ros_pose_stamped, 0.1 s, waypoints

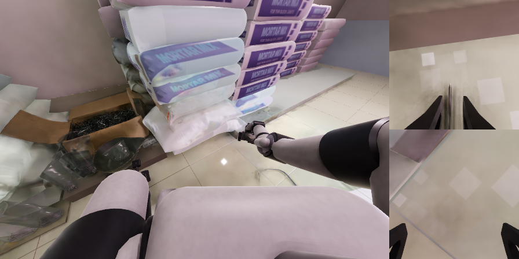R 590 -329 81, 33 -11 -94, -30 -95 0, 89. L 353 393 24, 52 19 -83, 36 -93 1, 19. Base. Camera 66 61 739, 71 0 -71, 0 -100 -1
right_pose: {position: {x: 0.5899, y: -0.3290, z: 0.0812}, orientation: {x: 0.973, y: -0.150, z: 0.175, w: 0.029}}
right_gripper: {position: 0.0895}
left_pose: {position: {x: 0.3529, y: 0.3933, z: 0.0245}, orientation: {x: -0.941, y: -0.178, z: -0.285, w: 0.049}}
left_gripper: {position: 0.0188}
base: {forward: 0.0000, left: 0.0000, turn_left: 0.000}

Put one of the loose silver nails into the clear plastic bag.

right_pose: {position: {x: 0.5897, y: -0.3291, z: 0.0810}, orientation: {x: 0.973, y: -0.150, z: 0.175, w: 0.029}}
right_gripper: {position: 0.0894}
left_pose: {position: {x: 0.3537, y: 0.3936, z: 0.0210}, orientation: {x: -0.939, y: -0.180, z: -0.289, w: 0.049}}
left_gripper: {position: 0.0189}
base: {forward: -0.0015, left: 0.0002, turn_left: 0.000}
